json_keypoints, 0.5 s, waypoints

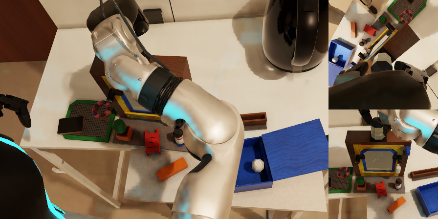R 368 44 245, -2 -1 -100, 69 72 -2, 53, tips -32 50 128, -30 111 124, -56 44 54. L 212 268 170, -15 -31 -94, 91 -41 -1, 32, tips 7 66 131, 4 105 135, 43 41 59. Camera 22 -196 708, 44 27 -86, 21 -96 -20
{"right": {"points": [370.2, 45.9, 364.5, 342.8, 17.9, 245.4, 393.3, 70.5, 243.8], "thumb": [-31.6, 49.7, 128.1], "index": [-30.1, 111.1, 123.7], "middle": [-56.1, 44.4, 54.2]}, "left": {"points": [230.4, 305.1, 282.4, 235.9, 257.2, 169.4, 188.4, 278.3, 170.2], "thumb": [7.2, 65.7, 131.1], "index": [4.1, 104.8, 134.6], "middle": [43.0, 41.0, 58.7]}}

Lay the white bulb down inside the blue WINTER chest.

{"right": {"points": [354.9, 22.1, 404.5, 329.3, -4.2, 285.4, 376.3, 44.9, 283.8], "thumb": [-31.6, 50.0, 128.1], "index": [-30.0, 110.6, 123.7], "middle": [-56.0, 44.4, 53.8]}, "left": {"points": [231.3, 304.7, 282.7, 235.4, 256.9, 170.1, 190.5, 276.6, 170.7], "thumb": [7.3, 64.7, 131.3], "index": [4.0, 104.3, 134.4]}}
